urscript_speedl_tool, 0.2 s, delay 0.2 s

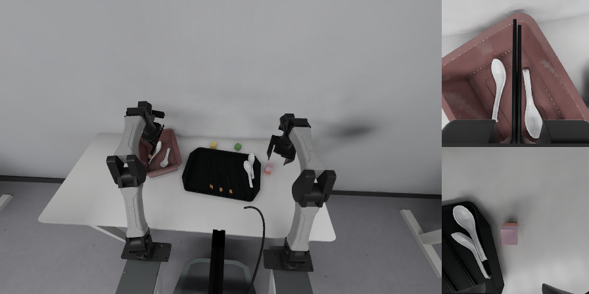R 289 716 485, 3 98 17, 93 4 -36, 74. L -345 729 591, 1 95 32, 98 5 -18, 10. Camera 883, 1 78 62, 100 -2 0

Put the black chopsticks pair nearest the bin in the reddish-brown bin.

speedl(in_tool([0.000, 0.000, 0.000, 0.00, 0.00, 0.00]), a=5) # right
rq_move(1) # right
speedl(in_tool([-0.040, -0.015, 0.137, -0.06, -0.25, -0.01]), a=5) # left
rq_move(255) # left
